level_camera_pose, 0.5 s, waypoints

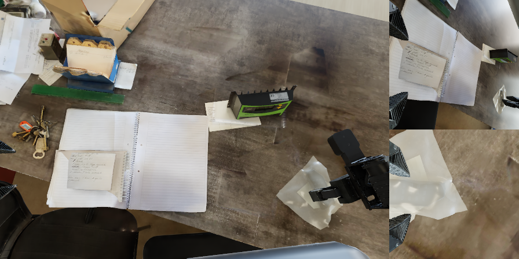R 364 781 111, -3 100 9, 93 0 36, 57. L -410 633 138, 74 65 20, 26 0 -97, 80. Camera 800, 0 94 35, 100 0 0
R591695278497600509593500536057 L397658285574565520526500403080

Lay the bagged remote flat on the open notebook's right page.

R591686277497600508593500536017 L397658285574565520526500403081
